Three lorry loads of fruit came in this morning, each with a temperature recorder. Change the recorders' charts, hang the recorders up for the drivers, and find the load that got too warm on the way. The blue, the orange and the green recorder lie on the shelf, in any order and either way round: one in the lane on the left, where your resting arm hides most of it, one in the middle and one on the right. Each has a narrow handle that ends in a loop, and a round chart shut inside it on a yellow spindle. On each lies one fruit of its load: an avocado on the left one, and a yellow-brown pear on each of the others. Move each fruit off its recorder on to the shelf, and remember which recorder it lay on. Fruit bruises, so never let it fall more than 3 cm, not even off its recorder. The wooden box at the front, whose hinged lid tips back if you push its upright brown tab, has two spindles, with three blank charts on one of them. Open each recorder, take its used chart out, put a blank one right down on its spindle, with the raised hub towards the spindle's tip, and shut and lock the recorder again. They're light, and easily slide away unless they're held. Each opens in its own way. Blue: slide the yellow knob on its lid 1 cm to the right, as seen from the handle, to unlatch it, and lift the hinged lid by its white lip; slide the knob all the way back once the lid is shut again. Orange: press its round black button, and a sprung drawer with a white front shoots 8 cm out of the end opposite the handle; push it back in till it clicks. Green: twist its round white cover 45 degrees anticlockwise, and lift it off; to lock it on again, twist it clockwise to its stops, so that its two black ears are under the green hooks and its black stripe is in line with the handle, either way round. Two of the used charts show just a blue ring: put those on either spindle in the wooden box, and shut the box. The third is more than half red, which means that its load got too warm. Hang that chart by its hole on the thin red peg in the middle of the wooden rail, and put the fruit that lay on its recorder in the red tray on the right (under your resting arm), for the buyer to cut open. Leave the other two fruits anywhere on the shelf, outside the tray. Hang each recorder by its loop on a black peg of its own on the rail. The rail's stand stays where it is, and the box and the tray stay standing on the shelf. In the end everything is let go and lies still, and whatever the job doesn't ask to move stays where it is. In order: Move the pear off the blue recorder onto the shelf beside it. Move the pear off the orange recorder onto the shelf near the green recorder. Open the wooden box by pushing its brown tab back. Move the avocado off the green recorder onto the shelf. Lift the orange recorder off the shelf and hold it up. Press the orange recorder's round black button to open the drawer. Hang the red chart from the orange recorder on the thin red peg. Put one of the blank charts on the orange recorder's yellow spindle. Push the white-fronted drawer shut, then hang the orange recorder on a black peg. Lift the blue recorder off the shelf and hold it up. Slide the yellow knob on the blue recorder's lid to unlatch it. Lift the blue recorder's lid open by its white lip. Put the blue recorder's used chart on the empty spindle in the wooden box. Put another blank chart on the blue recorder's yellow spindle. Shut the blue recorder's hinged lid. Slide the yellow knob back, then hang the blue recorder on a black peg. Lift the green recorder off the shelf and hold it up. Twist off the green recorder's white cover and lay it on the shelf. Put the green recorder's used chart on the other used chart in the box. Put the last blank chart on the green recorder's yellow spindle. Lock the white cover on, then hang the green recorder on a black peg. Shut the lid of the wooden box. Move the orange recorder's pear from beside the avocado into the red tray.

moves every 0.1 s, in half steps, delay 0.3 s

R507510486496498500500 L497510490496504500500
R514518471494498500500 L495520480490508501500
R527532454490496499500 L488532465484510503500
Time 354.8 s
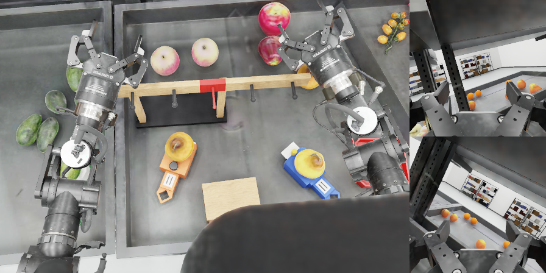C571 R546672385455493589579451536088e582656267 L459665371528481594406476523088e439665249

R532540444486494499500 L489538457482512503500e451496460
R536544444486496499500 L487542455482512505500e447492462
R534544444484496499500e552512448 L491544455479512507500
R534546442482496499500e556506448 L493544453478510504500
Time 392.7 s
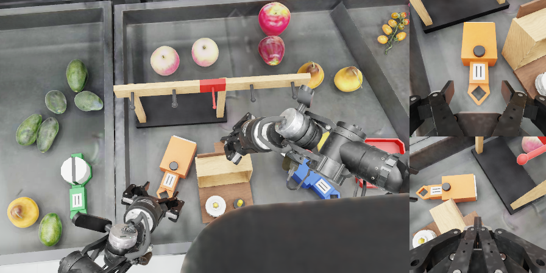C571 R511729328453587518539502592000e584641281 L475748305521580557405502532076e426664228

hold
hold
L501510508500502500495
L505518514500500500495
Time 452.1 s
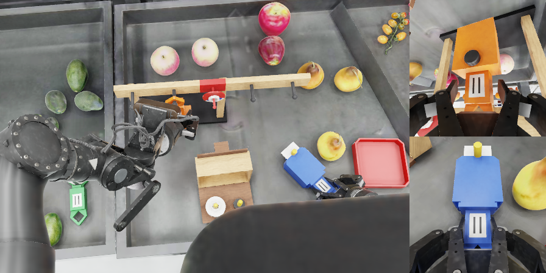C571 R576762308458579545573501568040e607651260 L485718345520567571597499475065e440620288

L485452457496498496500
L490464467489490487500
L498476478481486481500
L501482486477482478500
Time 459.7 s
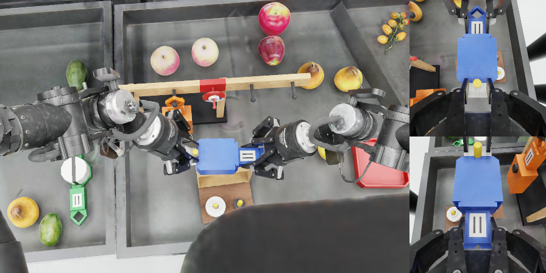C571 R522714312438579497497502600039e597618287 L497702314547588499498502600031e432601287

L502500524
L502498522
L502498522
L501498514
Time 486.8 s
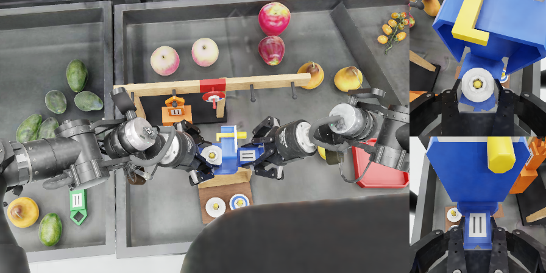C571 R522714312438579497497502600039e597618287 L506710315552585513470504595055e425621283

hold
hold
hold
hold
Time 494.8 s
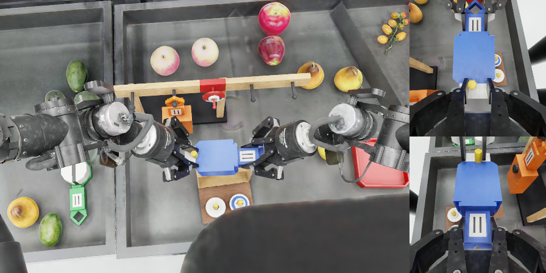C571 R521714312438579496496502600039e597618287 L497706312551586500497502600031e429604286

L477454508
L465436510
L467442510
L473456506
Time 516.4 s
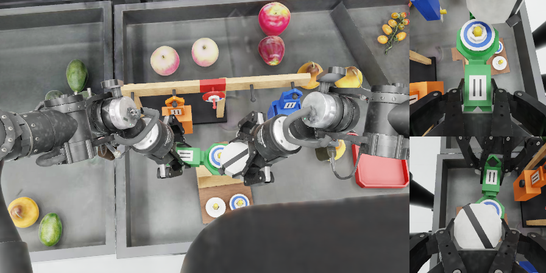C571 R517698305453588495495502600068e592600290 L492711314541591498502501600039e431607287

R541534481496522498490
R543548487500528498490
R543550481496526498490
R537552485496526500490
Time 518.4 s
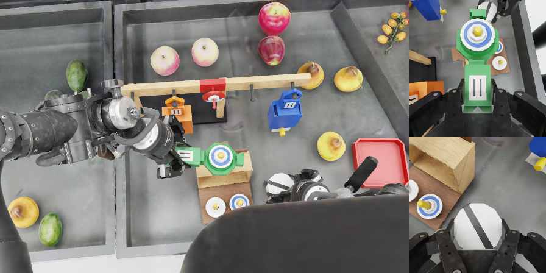C571 R547751305469588535576501564068e602641274 L492711314541591498502501600039e431607287

R498516496
R498514500
R498514500
R498514500
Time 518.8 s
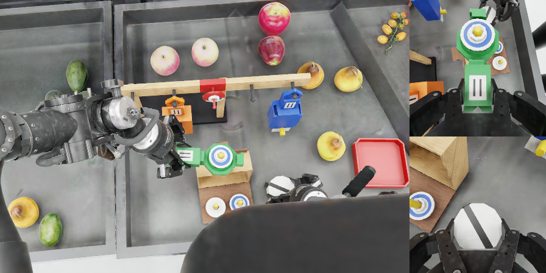C571 R547756305470588536579502561068e600645272 L492711314541591498502501600039e431607287

R498512500
R496510498
R496510500
R496506500
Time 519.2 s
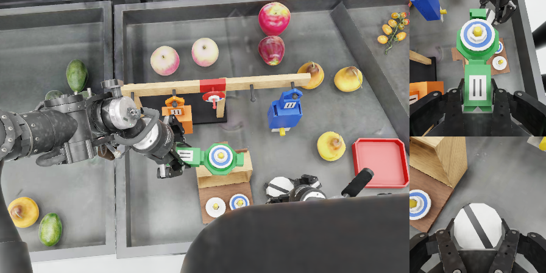C571 R548759305470588536579502561068e598647271 L492711314541591498502501600039e431607287

hold
hold
hold
R500500500500500500519
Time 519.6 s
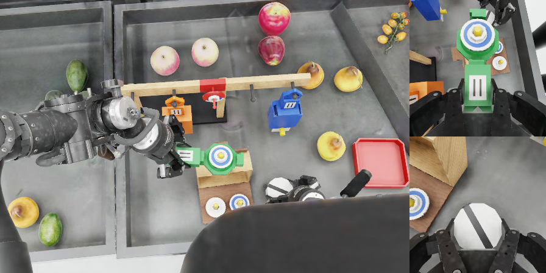C571 R547760305470588536579502561068e597648270 L492711314541591498502501600039e431607287

R500500500500500500519
R500500500500500500514
hold
hold
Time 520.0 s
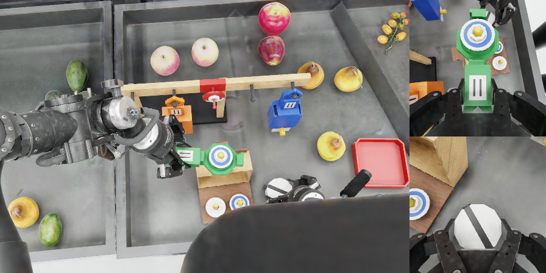C571 R547760305470588536579502561083e597648270 L492711314541591498502501600039e431607287

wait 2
R504486494
R507474490
R509452491
R507434490502496500500
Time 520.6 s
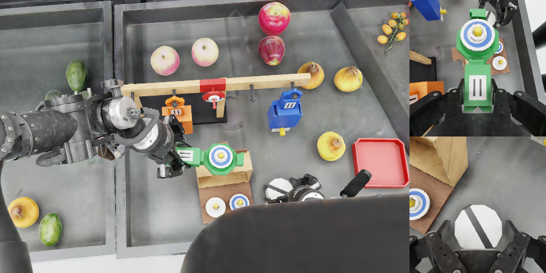C571 R547759304470588536579502561085e599647271 L492711314541591498502501600039e431607287

R478420502502490502500
R459416517502486500500
R438412526504482502500
R436410527504480502500
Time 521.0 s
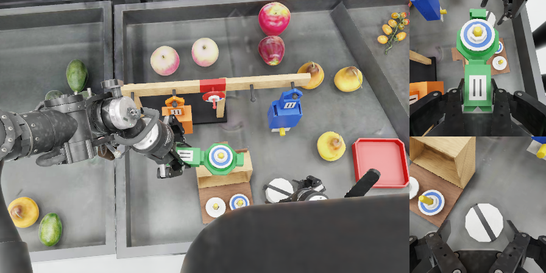C571 R546748301468588535577503564085e603640274 L492711314541591498502501600039e431607287

R436410527504482502500e498458524
R436410529504482502500e494462522
R436412523504480502500
R434412523506480502500
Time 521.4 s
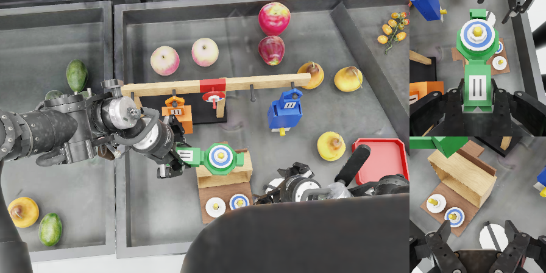C571 R532730305462587531568503573085e603631280 L492711314541591498502501600039e431607287

R428412523506480504500
R428414521504480502500
R445434518504484502500
R459452513504488502500
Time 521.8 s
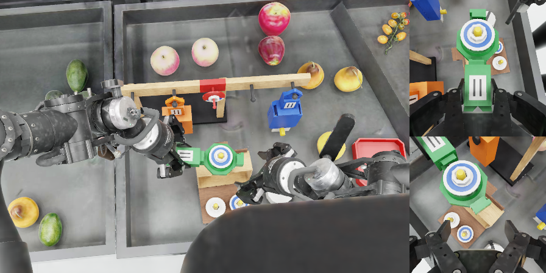C571 R519713308457586527557503582085e600623284 L492711314541591498502501600039e431607287

R483478507
R494490504
hold
hold
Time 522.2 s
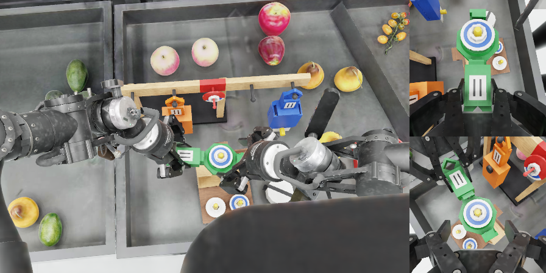C571 R510703310453585525550503586085e596618287 L492711314541591498502501600039e431607287

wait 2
R500502502500500498492
R500504502500500498492
R494512504500500500484
R492520505500500500488
R494520502498500500493e481498507
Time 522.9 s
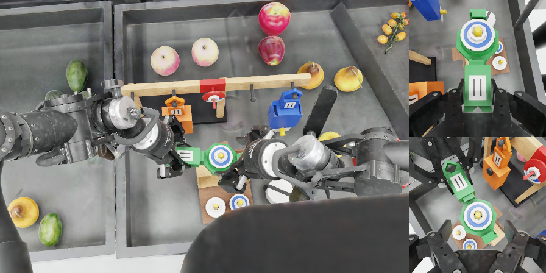C571 R510704310454585524550502586079e595617288 L492711314541591498502501600039e431607287

R494516500e481494507
R492510505
R492512503
R494512502
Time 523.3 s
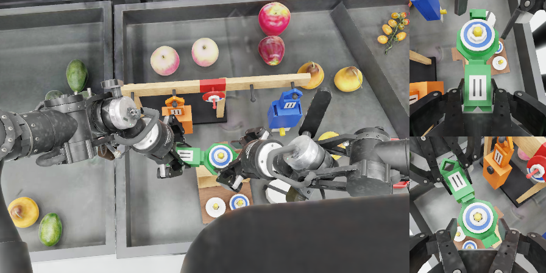C571 R509707311454585524551503586068e593618288 L492711314541591498502501600039e431607287

R494514500
R494514500
R498510498
R500504498
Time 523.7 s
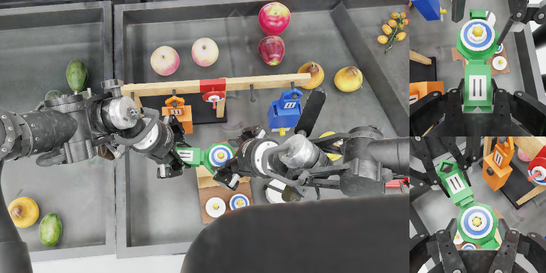C571 R508709313454585525550502586068e591618289 L492711314541591498502501600039e431607287

hold
hold
hold
hold
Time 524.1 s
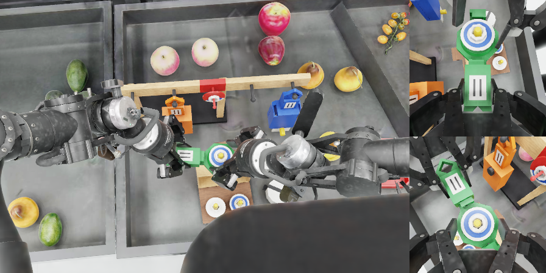C571 R507710313454585524550503586068e590619289 L492711314541591498502501600039e431607287

R500502498500500500495
R500502498500500500495
R500502500500500500490
R500500500500500500490
R500500500500500500490
R500500500500500500490
R500500500500500500490
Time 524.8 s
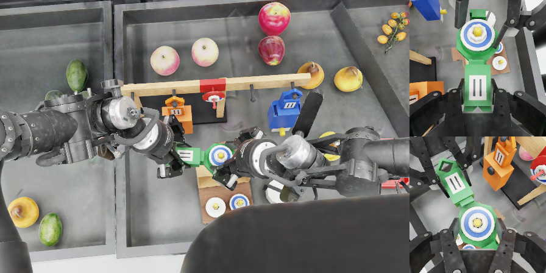C571 R507710313454585524550503586057e590619289 L492711314541591498502501600039e431607287

R500500500500500500490
R500500500500500500495
R500500500500500500495
R500500500500500500495
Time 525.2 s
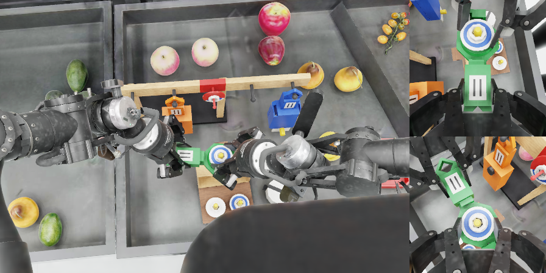C571 R507710313454585524550503586052e590619289 L492711314541591498502501600039e431607287

R500500500500500500505
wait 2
R500494500
R500488500
R502474502
R502464502
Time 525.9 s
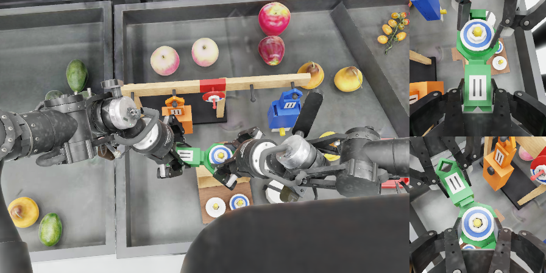C571 R507710312454585524550503586052e590619289 L492711314541591498502501600039e431607287

R514460501
R528460500
R541480481502496498500
R547498461502490498500e537476489
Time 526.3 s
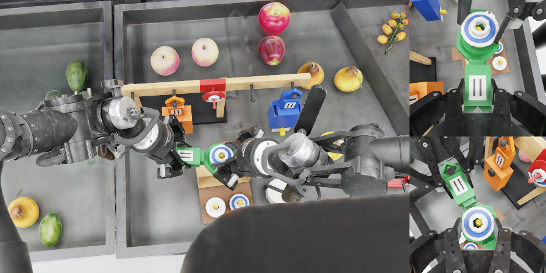C571 R508704311454586523550503587052e593616289 L492711314542591498502501600039e431607287

R539506465500492498500e527482490
R528520470500492498500
R525538464502488500500
R528550452498488500500
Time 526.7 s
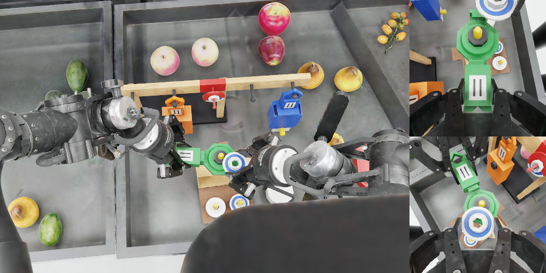C571 R516703305454586521546502589052e599613287 L492711314541591498502501600039e431607287

R519558463498490500500
R512566475498492500500
R508572476498492498500
R503544482498494498500
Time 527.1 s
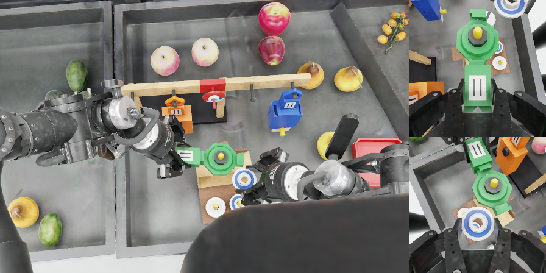C571 R521712297452586518537501593052e601616286 L492711314541591498502501600039e431607287

R499544488498494500500
R498560494500492500500
R501574490498492498500
R497546492
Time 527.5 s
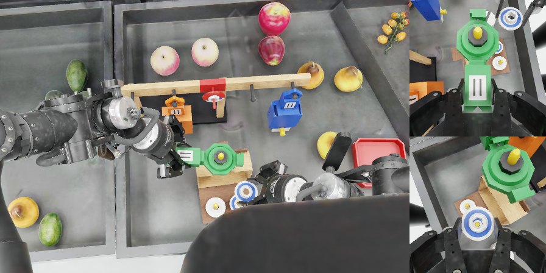C571 R522723295452586516533501595052e599623285 L492711314541591498502501600039e431607287

R496542496498496500500e491536489
R498548500e489540487
R502550498500498500500
R498540496500496500500
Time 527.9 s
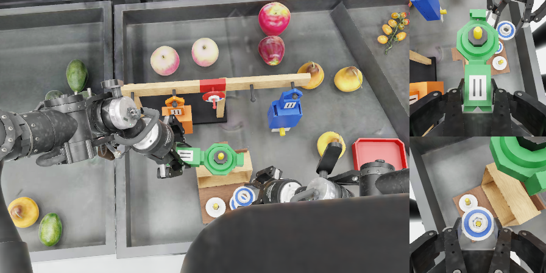C571 R522734294452587513528501596052e595630284 L492711314541591498502501600039e431607287

R498532496
R498522498
R498518498500498500500
R500516500
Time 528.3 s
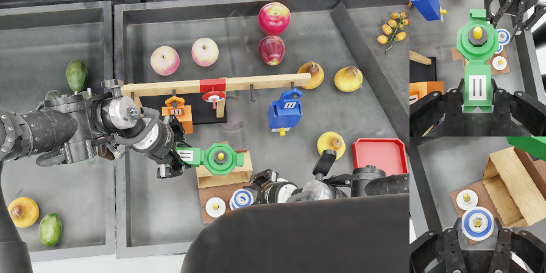C571 R522742294451587512526501596052e593635282 L492711314541591498502501600039e431607287

R500516500500498500500
R500516500
R500516500500498500500
R500516500
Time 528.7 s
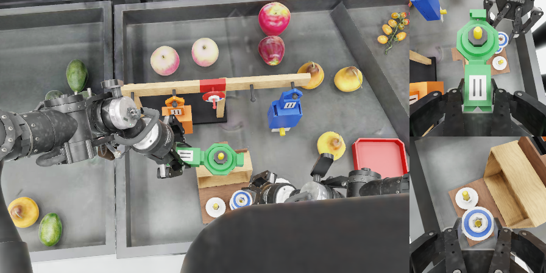C571 R522746294451587512525501597052e591638281 L492711314541591498502501600039e431607287

R500510500
hold
hold
hold
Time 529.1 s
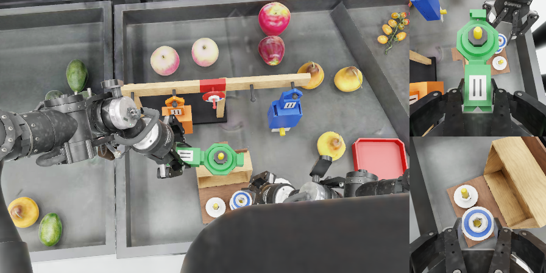C571 R522749294451587511525501597052e590639281 L492711314541591498502501600039e431607287

hold
R498502500
R498506500
R498506498
R500504498
R500508500
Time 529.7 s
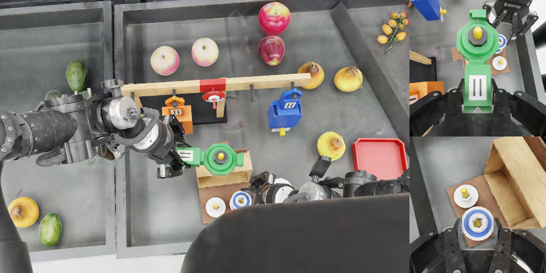C571 R522749294451587511524501597052e589640280 L492711314541591498502501600039e431607287

R500512502
R500516500
R500520498
R500520498
